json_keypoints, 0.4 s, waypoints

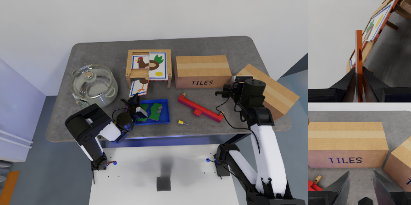R 278 -316 260, 84 -4 -53, -5 -100 0, 29. L 314 111 149, 96 -26 1, -12 -48 -87, 8. Camera -117 22 862, 47 0 -88, -3 -100 -2
{"right": {"points": [176.7, -310.2, 323.9, 279.2, -291.0, 259.7, 276.7, -340.1, 259.9]}, "left": {"points": [198.3, 142.1, 147.8, 312.4, 103.9, 137.0, 315.7, 117.3, 161.4]}}

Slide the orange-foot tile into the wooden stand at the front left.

{"right": {"points": [176.8, -310.2, 324.4, 279.4, -290.8, 260.2, 276.8, -340.4, 260.4]}, "left": {"points": [207.6, 130.2, 139.5, 325.4, 108.5, 127.3, 326.1, 110.4, 147.2]}}
